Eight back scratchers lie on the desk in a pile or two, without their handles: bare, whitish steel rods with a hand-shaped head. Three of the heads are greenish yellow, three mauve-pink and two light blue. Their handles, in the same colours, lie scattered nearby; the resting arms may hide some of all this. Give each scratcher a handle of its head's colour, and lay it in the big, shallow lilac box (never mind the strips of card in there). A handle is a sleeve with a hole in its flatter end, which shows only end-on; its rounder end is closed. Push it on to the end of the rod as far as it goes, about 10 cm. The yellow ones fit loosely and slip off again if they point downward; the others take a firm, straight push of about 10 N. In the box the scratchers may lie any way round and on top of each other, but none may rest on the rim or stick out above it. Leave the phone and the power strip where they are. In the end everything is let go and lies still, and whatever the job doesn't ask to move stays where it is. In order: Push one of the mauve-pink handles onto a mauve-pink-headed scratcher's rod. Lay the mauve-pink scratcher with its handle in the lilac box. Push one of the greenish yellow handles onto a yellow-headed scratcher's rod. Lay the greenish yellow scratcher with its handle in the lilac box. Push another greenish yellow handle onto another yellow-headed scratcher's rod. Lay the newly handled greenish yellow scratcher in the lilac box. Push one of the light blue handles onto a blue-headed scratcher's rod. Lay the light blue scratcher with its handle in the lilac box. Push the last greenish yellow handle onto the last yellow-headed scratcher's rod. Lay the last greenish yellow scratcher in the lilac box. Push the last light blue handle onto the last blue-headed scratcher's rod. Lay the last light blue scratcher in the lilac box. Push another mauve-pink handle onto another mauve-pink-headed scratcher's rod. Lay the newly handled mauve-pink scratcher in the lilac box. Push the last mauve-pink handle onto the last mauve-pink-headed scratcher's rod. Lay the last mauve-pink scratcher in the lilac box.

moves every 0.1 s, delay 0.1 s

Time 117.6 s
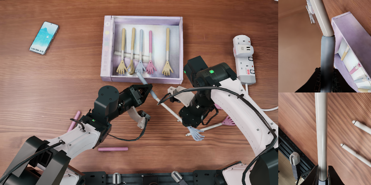C572 R535698284478593469565537566008 L506696317576533557456590506011

L503507493487497494490
R499500501500501500493 L503511492475491488490
L504513490469488484490
L505512489468488483490
L504508491477491487490
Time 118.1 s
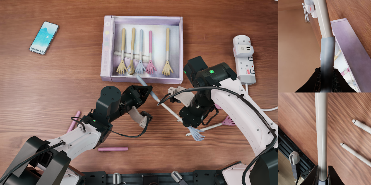C572 R535698284479593469565537566008 L507699316574537556464592486011

L503505493486495491490
L503502494492498495490
L503501494495499497490
L503500495497500498490
L503500495
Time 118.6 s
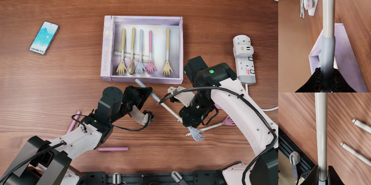C572 R535698284478593469566537565008 L507701315573540556473592470011

L503500495
L503500495
L501500496
L500500498
L500500498
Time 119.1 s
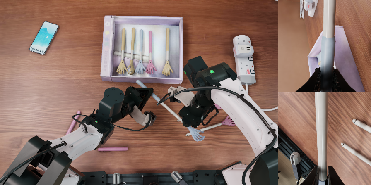C572 R535697284478593469566537565008 L508701314573540555474591468011

L500500498
L500500498
L500500498
L500500498
L500500498
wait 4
R497499503501501501493 L506500492500503500490
R494497505502501503493 L513499485500506499490
R489495509503501506493 L519498475498512497490
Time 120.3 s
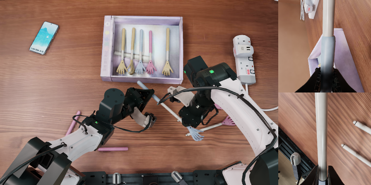C572 R534697285477592469565538565008 L509700312575539553474591469011

R484492512504502509493 L523499468496517496490
R480489516506502511493 L529498458494522495490
R475486519507502514493 L536498447493528493490
R472484521508502516493 L540496439492532492490
R469482523509502517493 L543496431491536491490
